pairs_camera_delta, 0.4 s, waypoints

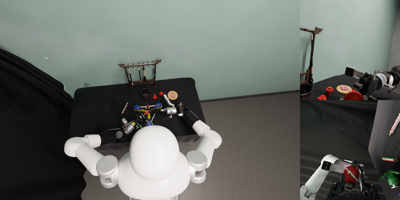R 5 95 1179, -100 3 -8, -6 38 92, 31. L -41 116 1168, 73 -66 18, 65 59 -48, 41. Camera 1267, -2 -44 -90

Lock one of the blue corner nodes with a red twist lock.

R: position x=-21 y=+1 z=-2 rotation rx=+0.0 ry=-0.2 rz=-0.1 grip=+1 | L: position x=+0 y=+0 z=+0 rotation rx=+0.0 ry=+0.1 rz=+0.1 grip=-41
